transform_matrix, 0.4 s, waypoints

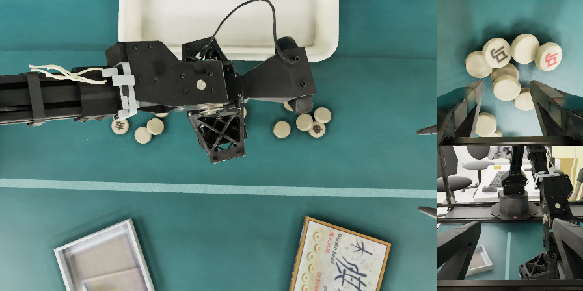R 1 -183 331, 0 100 7, 100 0 -1, 61. L 89 16 23, 1 -2 -100, -96 -26 0, 39. Camera -10 2 863, 5 1 -100, 2 -100 -1
right matrix: 0.007 1.000 0.000 0.001 -0.065 0.000 0.998 -0.183 0.998 -0.007 0.065 0.331; gripper: 0.061
left matrix: 0.263 -0.965 0.011 0.089 -0.964 -0.263 -0.025 0.016 0.027 -0.004 -1.000 0.023; gripper: 0.039

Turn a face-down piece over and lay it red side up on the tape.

right matrix: 0.009 1.000 0.001 0.001 -0.068 0.000 0.998 -0.183 0.998 -0.009 0.068 0.332
left matrix: 0.264 -0.964 0.007 0.087 -0.964 -0.264 -0.023 0.017 0.024 -0.001 -1.000 0.021; gripper: 0.036
